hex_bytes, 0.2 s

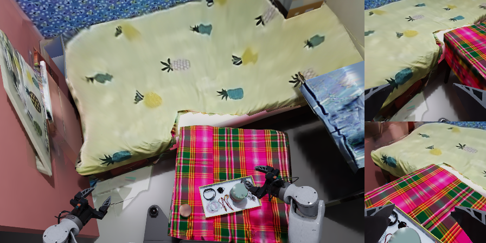R 289 1105 272, -62 57 53, 67 3 74, 79. L -363 1107 197, 33 59 74, 91 2 -42, 79. Camera 1357, -1 90 44, 100 1 0

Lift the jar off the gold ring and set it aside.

8FB6E29B893C7316C3000800800800800800800000
